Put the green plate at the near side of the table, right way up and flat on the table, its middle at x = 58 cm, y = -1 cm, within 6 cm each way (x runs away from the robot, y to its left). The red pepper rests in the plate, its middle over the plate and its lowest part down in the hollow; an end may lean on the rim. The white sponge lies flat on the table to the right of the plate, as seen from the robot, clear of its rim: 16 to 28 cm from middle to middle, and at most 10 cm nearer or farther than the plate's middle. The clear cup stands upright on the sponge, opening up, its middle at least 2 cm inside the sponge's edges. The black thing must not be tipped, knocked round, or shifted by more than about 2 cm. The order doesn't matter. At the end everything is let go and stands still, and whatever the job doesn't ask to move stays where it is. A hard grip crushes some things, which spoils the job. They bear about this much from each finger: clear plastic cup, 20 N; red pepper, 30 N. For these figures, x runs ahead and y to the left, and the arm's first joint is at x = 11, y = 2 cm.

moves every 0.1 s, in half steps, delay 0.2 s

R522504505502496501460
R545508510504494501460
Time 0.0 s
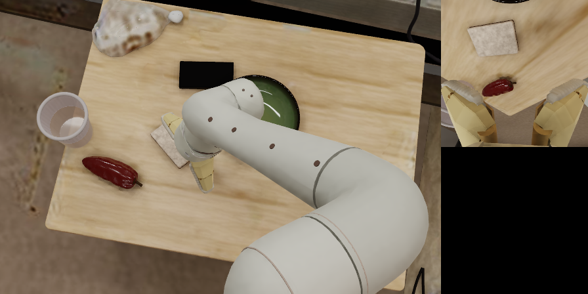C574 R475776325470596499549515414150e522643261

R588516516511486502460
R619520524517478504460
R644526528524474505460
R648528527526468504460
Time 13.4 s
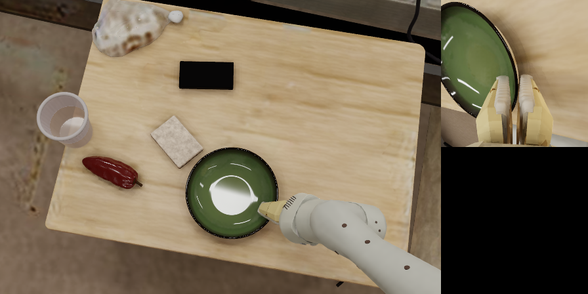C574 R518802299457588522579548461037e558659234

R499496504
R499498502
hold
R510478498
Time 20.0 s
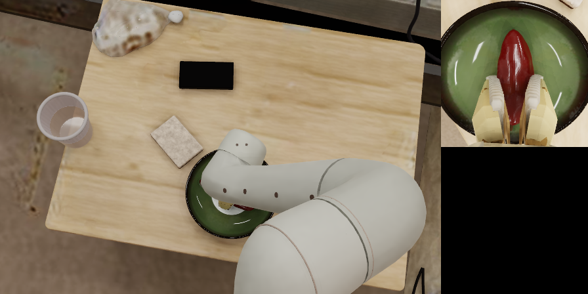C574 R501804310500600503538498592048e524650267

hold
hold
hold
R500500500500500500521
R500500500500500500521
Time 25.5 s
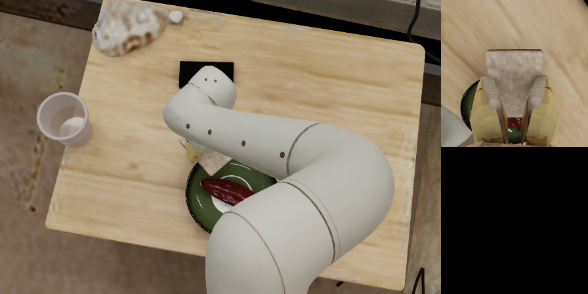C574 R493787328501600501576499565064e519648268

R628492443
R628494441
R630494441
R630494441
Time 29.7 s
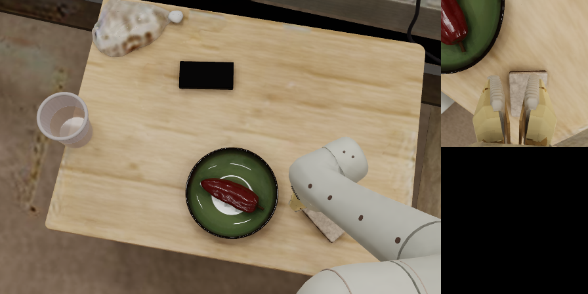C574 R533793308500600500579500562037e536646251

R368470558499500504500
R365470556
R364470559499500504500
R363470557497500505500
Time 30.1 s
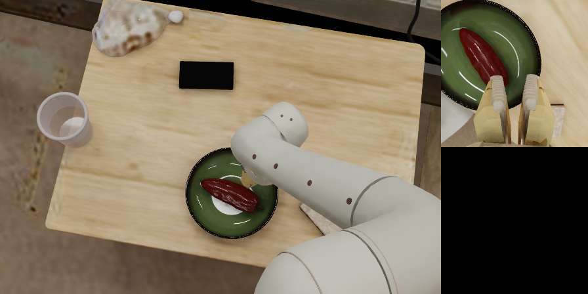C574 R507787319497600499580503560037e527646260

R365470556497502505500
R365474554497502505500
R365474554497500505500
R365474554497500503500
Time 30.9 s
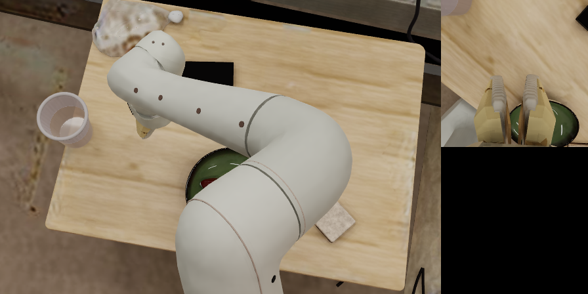C574 R454775342491599495582510556037e503651280

R372484550
R379492547498500500500
R417510530
R446524515
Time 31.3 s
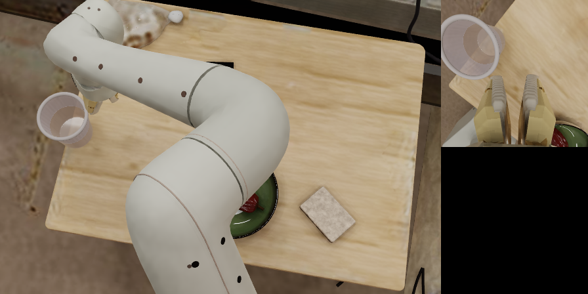C574 R429770352490599495583511555037e489656288

R482520504
R494508501
hold
hold
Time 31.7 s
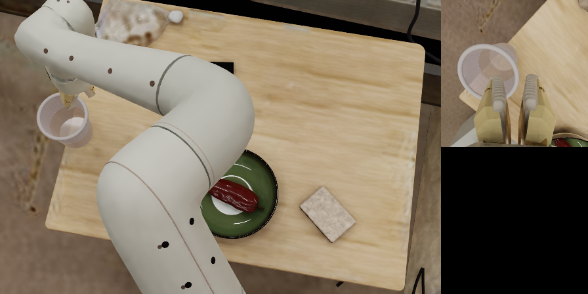C574 R422773354490599494582512555037e482660292

R500518500
R498534499
R497546495
R494546493
R494538493
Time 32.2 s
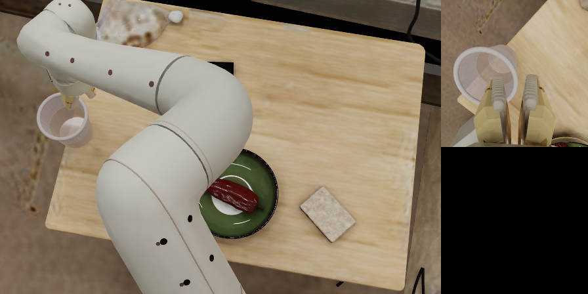C574 R422778354490599495583512555037e481661294

R497528495
R497514495498500500495
R497506495498500500495
R497502497498500500490
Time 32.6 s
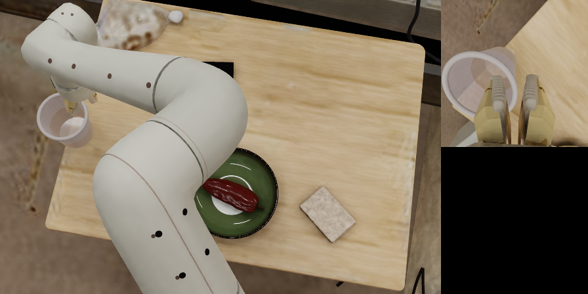C574 R422783354490599494583512555035e480664295

R500502498500500500490
R500502498500500500490
R500500498500500500490
R500500498500500500490
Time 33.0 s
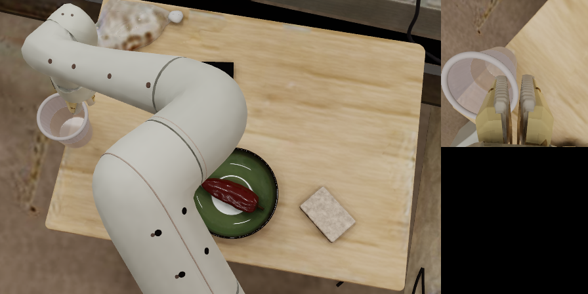C574 R421784353490599494583512555022e480664295

R500500500500500500491
R500500500500500500495
hold
hold
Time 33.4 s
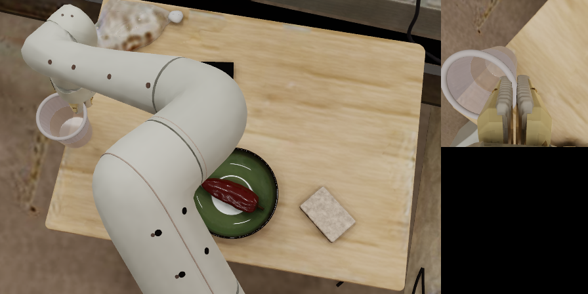C574 R421784353490599494583512555012e480664295

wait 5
R502478500
R502456500
R529428491
R556412483
R600434472
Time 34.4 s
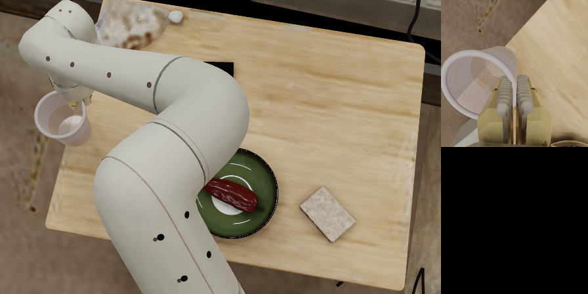C574 R423776352490599493582512555012e484660292

R623466463
R639490455
R637494455
R639496455
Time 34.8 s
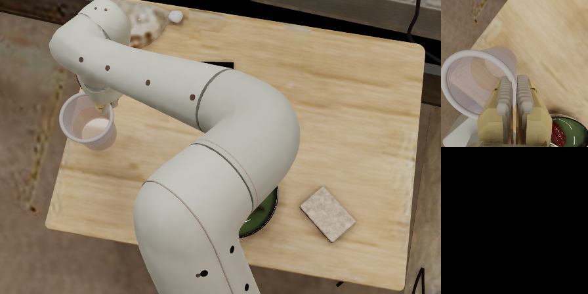C574 R445768345490599494582512556012e498651282

R639498455
R639498453
R637498454
R637498455
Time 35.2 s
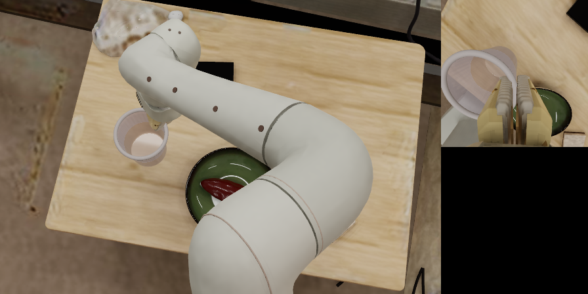C574 R472768336490599494582512556012e514646269

R637498454
R637498454
R639500453
R643500452
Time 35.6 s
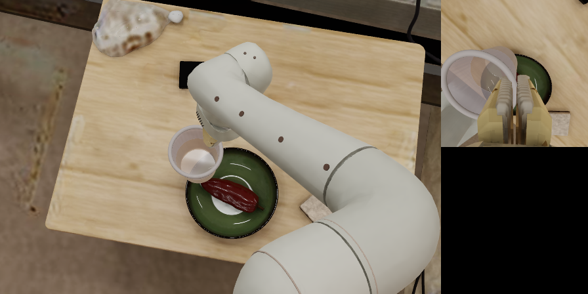C574 R498767327490599494582512556012e526643257

R643500452
R641500453
R640502451
R640502451
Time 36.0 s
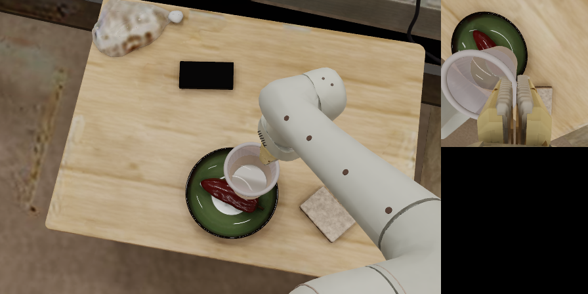C574 R525767318490599494582512556012e535642246

R640502451
R629522455
R619542458
R575558470
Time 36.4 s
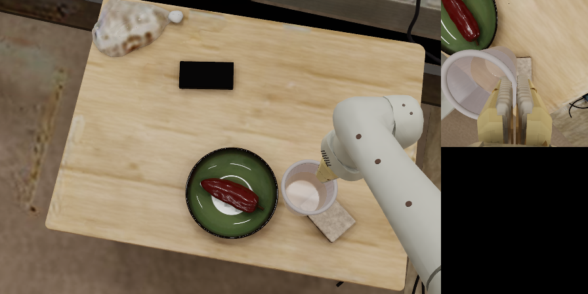C574 R552768309490599494582511556012e542644239

R539562483
R511548493
R506534492
R505516495
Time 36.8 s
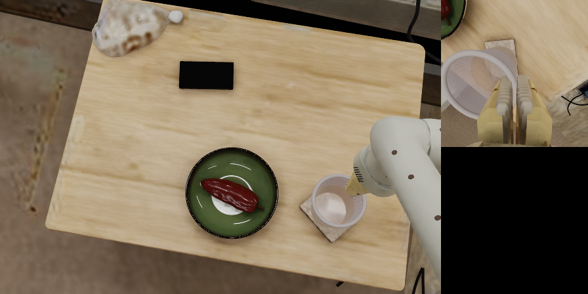C574 R561779306490599494583512555012e547648239

R503508495
R503502497
R503502497
R503502497
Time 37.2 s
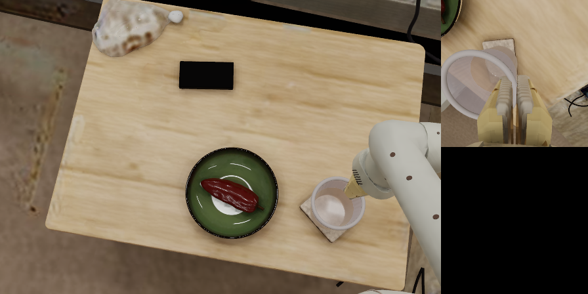C574 R562781306490599494583512555012e548650240

R503502497
R503502497
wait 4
R500500500500500500523
R500500500500500500523
R500500500500500500514
hold
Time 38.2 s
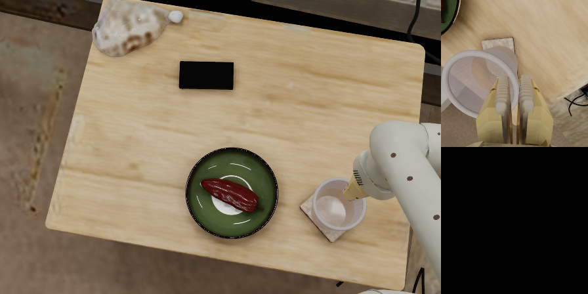C574 R562781306490599494583512555033e548650240

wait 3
R502484501
R505468503
R514436507
R520414506
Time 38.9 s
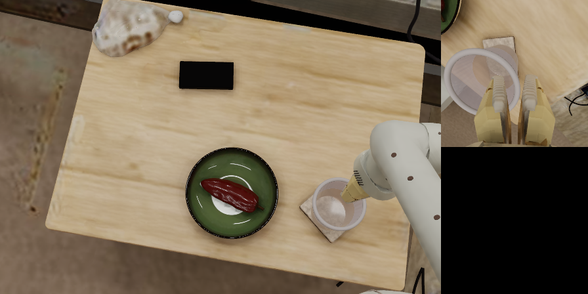C574 R562778305490599493583512555033e548649239

R542416503
R559428497
R554454494
R540470495
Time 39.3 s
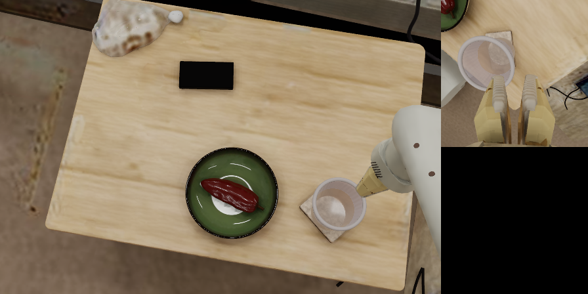C574 R570763305490599493582512555033e547645234

R518488498
R506496501
hold
hold
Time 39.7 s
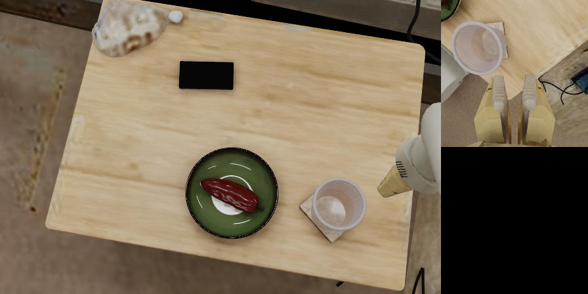C574 R575760304490599494583512555033e547645232

hold
hold
hold
hold
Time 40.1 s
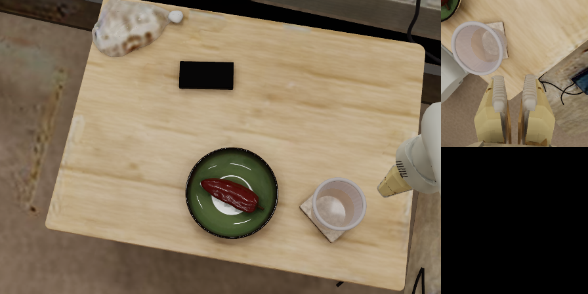C574 R575760304490599494583512555033e547645233

hold
hold
hold
hold
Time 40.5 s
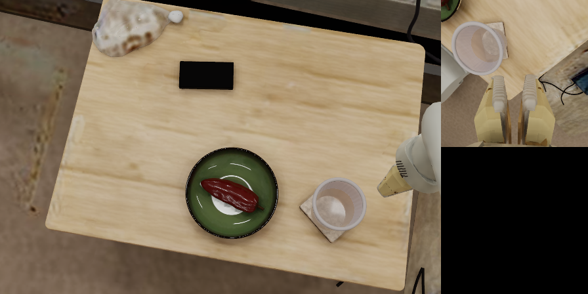C574 R575760304490599494583512555033e547645233

hold
hold
hold
hold
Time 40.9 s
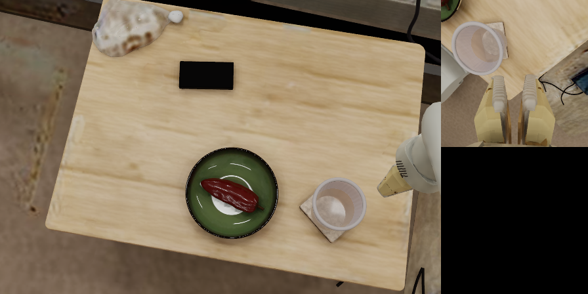C574 R575760304490599494583512555033e547645233

done
